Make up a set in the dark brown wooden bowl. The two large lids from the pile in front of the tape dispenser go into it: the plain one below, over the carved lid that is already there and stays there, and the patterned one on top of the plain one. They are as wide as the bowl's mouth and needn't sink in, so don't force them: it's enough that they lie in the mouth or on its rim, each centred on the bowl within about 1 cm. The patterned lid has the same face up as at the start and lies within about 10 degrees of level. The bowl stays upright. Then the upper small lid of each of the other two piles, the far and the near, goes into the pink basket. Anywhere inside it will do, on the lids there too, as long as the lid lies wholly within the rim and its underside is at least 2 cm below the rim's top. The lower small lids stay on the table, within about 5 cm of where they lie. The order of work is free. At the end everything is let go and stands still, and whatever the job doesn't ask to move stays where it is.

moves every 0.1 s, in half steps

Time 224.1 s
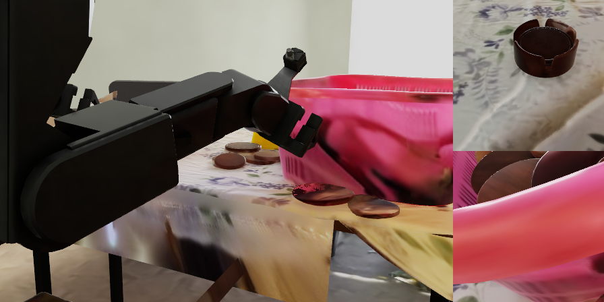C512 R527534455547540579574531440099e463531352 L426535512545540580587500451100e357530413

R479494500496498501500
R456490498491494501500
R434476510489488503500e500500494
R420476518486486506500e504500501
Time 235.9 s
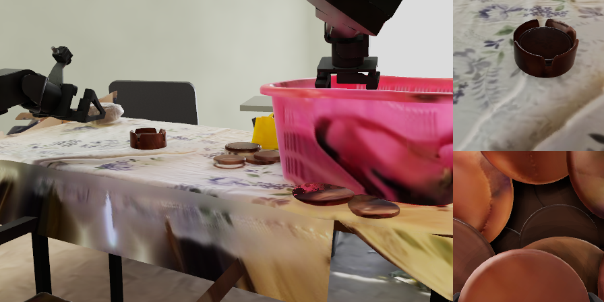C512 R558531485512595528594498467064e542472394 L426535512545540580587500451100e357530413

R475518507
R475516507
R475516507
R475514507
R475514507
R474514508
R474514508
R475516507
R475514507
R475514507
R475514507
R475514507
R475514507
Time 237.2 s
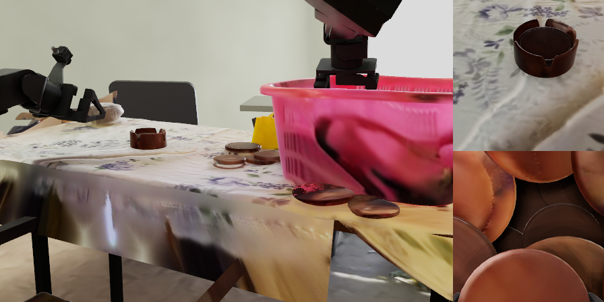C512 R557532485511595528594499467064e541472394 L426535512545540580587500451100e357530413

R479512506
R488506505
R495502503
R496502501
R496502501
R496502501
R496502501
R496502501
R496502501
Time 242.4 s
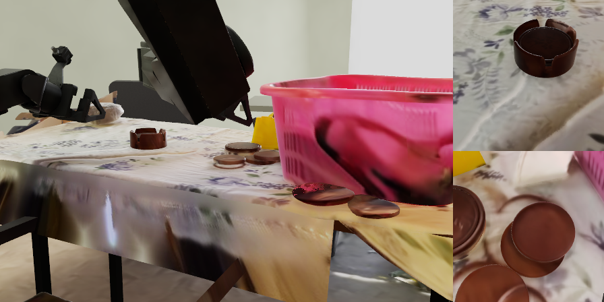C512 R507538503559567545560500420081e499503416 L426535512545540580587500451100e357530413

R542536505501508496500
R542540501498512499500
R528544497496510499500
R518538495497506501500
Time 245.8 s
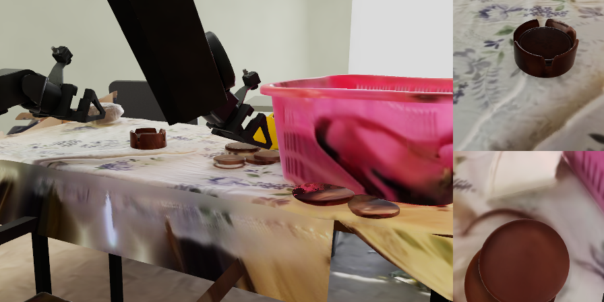C512 R517550506563565542556499417081e494505416 L426535512545540580587500451100e357530413

R507492504
R506496502
R505496504
R511500510
R517504518
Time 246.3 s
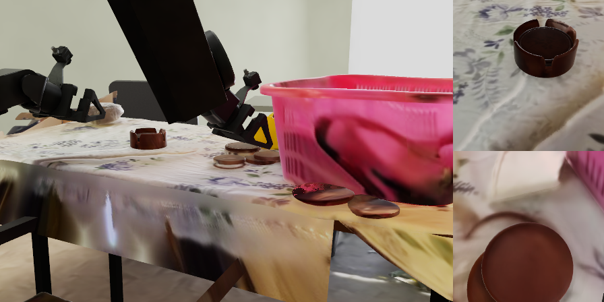C512 R518550507563565543556500417081e494505417 L426535512545540580587500451100e357530413

R525506521
R525508519
R527514513
R526516511
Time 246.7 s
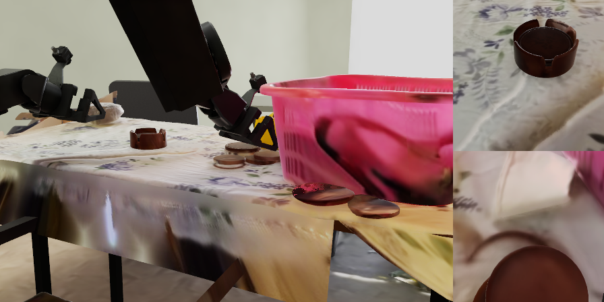C512 R521552511563564543557500418081e493502421 L426535512545540580587500451100e357530413

R525516508
R524516510
R517508506
R514506502
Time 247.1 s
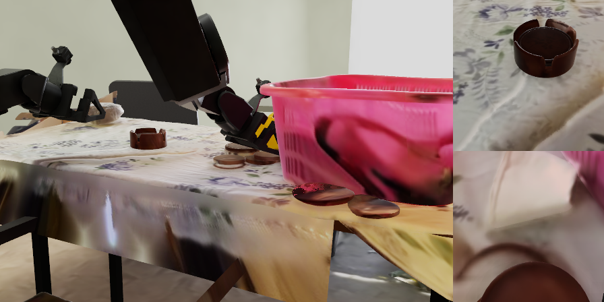C512 R524555513563565543556500417081e493499424 L426535512545540580587500451100e357530413

R513506504
R516508503
R515508505e505476518
R510504501e505478516
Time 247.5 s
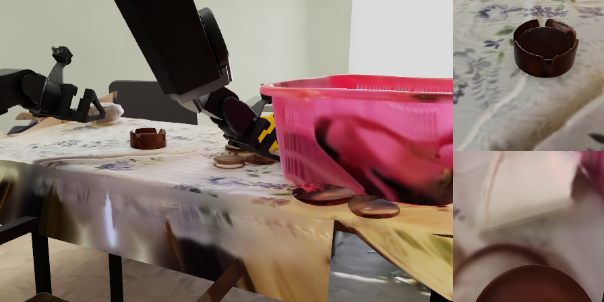C512 R525558513562566542555502417081e493497426 L426535512545540580587500451100e357530413

R515498501498500493500
R516504501
R518508497
R509502499498502499460
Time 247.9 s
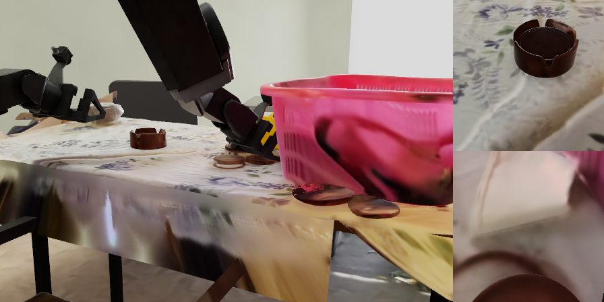C512 R527559514564564543556500417074e493495427 L426535512545540580587500451100e357530413

R504498501500500500460
R505500497497500501460
R508502496498502499460
R509500499500502500460
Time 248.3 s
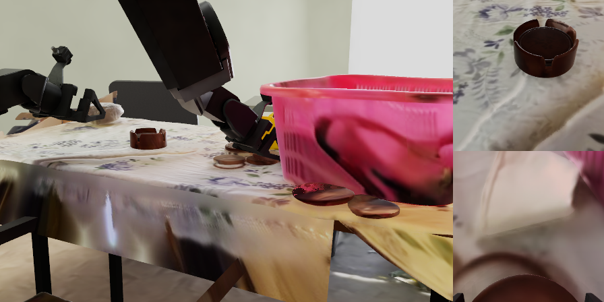C512 R527558514564564543556500417063e493495428 L426535512545540580587500451100e357530413

R508502496498502499460
R505500497
R505500497
R505500497
R504500499
R504500499
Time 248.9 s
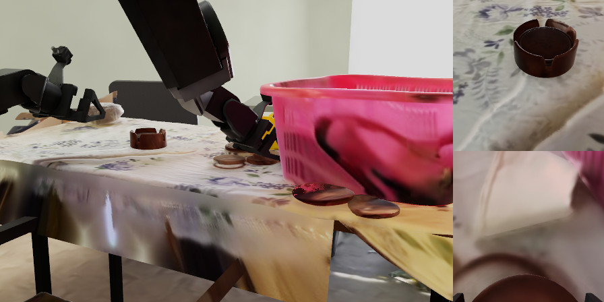C512 R527558514564564542556499417063e493495428 L426535512545540580587500451100e357530413

R505500497
R505500497
R505500497
R505500497
R504500499
R505500497
R505500497
R504500499
R504500499
R505500497
R505500497
R505500497
R505500497
R505500497
R504500499
R504500499
R505500497
R505500497
R505500497
R505500497
R493480496
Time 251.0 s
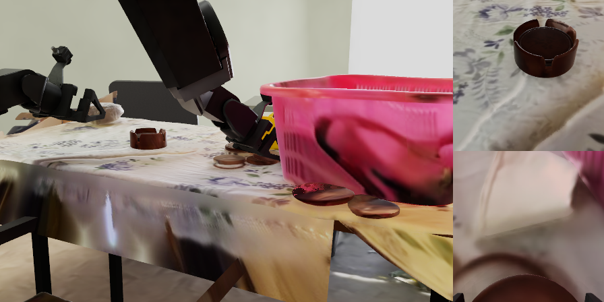C512 R527558513564565541555499416063e493495427 L426535512545540580587500451100e357530413

R481462494499498502490
R464432507504490499490
R461412509503490497490
R459386516507486498490
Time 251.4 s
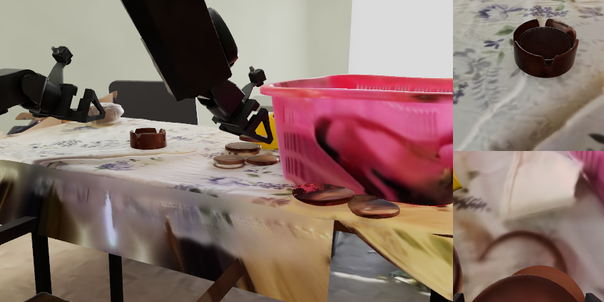C512 R517547513560569541557498418063e496497424 L426535512545540580587500451100e357530413

R462376515507482498490
R489364507506482496490
R508354501506482496490
R530356491508482496490
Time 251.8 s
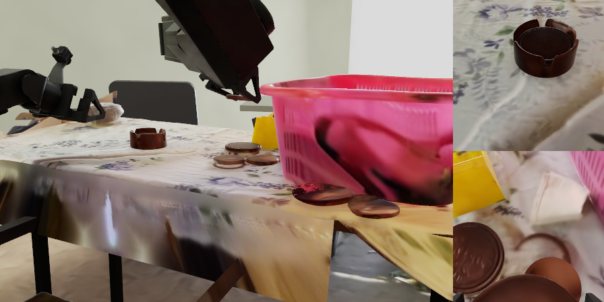C512 R512524512552571546566500425063e509489423 L426535512545540580587500451100e357530413

R542368480506480496490
R569392463503482497490
R586404454503482497490
R587442452501488498490
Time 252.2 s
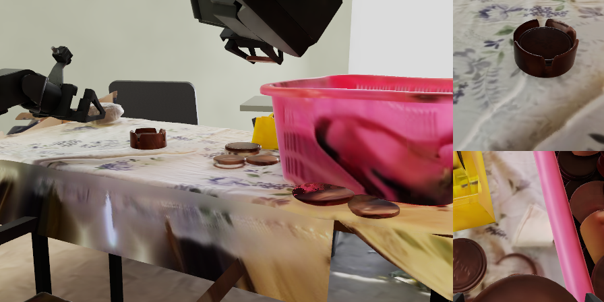C512 R524507505546572552576499435063e526478414 L426535512545540580587500451100e357530413

R581466459503492499490e556494430
R569482463499490502490e542504434
R550494468
R558516464497500501490
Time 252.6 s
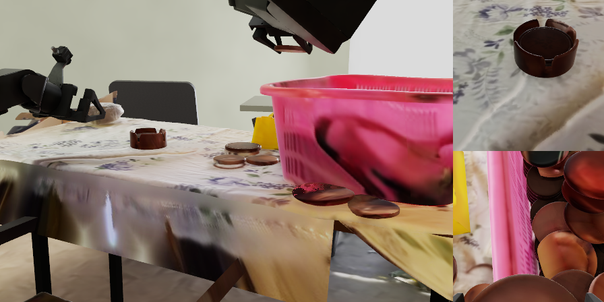C512 R535503501542572556580500440063e534477403 L426535512545540580587500451100e357530413

R557526468499492502490
R576534455497494501490
R565524460
R556530470496502499490
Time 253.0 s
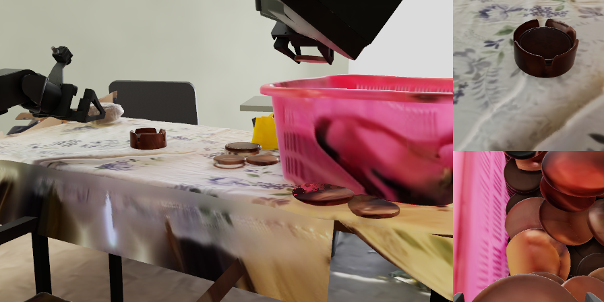C512 R544507496538572558584500445063e538479394 L426535512545540580587500451100e357530413

R550546476498496499490
R567566461494498500490
R566554458491504501490
R555542467496506501490
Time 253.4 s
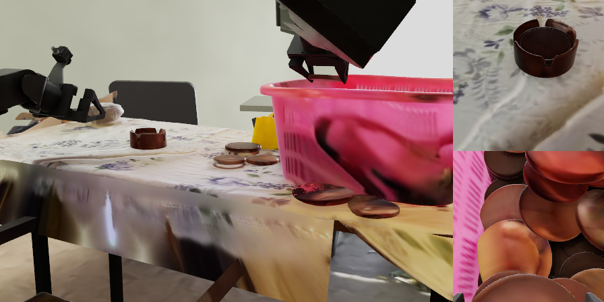C512 R550516493535573559586500449063e539481389 L426535512545540580587500451100e357530413

R537538483500500500490
R535550476
R541546471494504500490
R535528476
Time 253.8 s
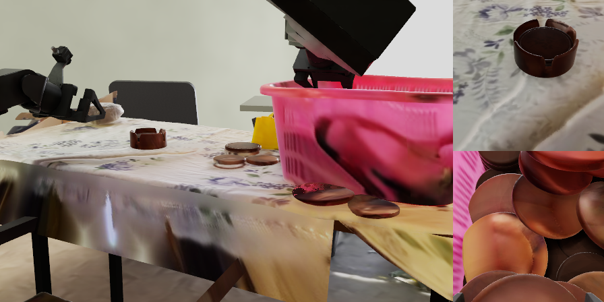C512 R553523492533574559587500451063e539483387 L426535512545540580587500451100e357530413

R534522479
R526522483
R523526482
R520526483
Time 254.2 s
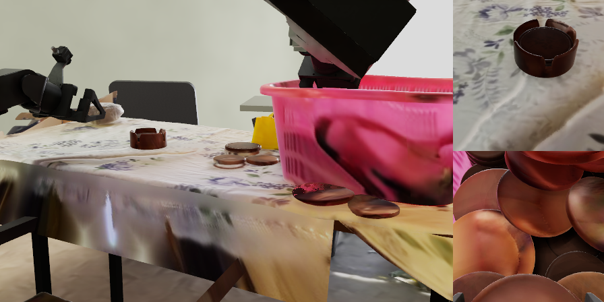C512 R555526491534573559587500451063e539484387 L426535512545540580587500451100e357530413

R517520487
R514520488
R512520489
R510520489
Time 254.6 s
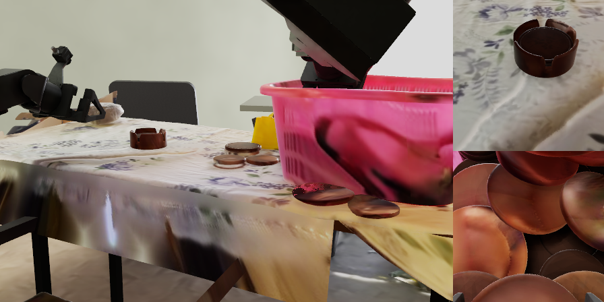C512 R556528490534573559587499450063e539484386 L426535512545540580587500451100e357530413

R508514490
R507508492
R506506494
R506506494
R506506494
R506506494
R506506494
R506506494
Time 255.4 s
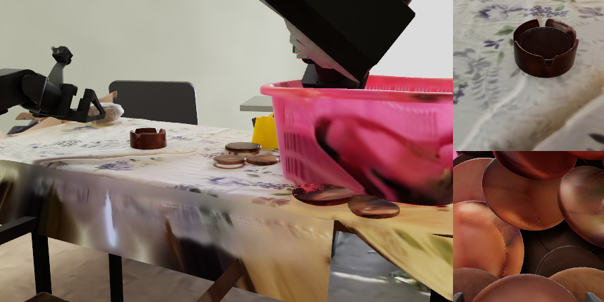C512 R556529490534574558586500450063e539484386 L426535512545540580587500451100e357530413

R504504495
R503502497
hold
R505500497
R505500497
R503500497
hold
R503500499500500500525
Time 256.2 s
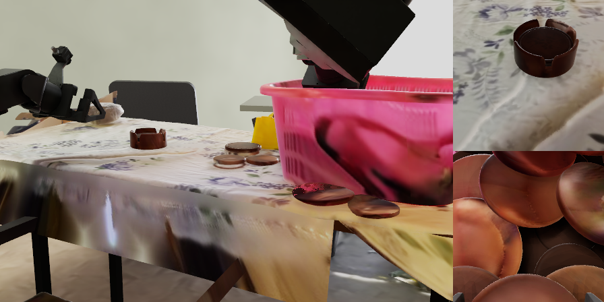C512 R556530490534574558586500450064e538485386 L426535512545540580587500451100e357530413

R503498499500500500525
R503498499500500500521
hold
hold
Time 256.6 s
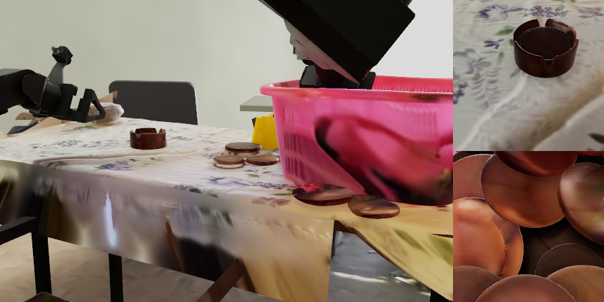C512 R556530490534574558586500450086e539484386 L426535512545540580587500451100e357530413

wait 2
R503476499
R503454499
R486416504
R470384514508496494500
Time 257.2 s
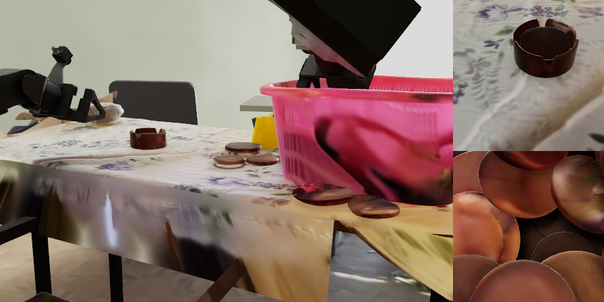C512 R555524488533577555585500448086e540483386 L426535512545540580587500451100e357530413

R437380526511490491500
R414394525511488493500
R405428526508488494500
R407450529508488496500
